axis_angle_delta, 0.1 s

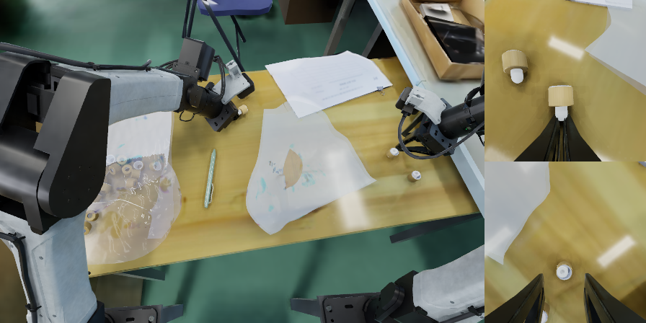R 334 -376 67, 21 30 -93, 82 -58 0, 39. L 454 -2 15, 31 -55 -78, -86 -51 1, 7. Camera 52 12 551, 45 -5 -89, -5 -100 3

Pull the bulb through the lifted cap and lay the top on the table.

right position: 0.0 -0.2 -0.4; rotation: -0.41 0.21 -0.89 0.8; gripper: 4.0
left position: 0.2 -0.1 0.0; rotation: 0.06 -0.95 -0.31 0.5; gripper: 0.0
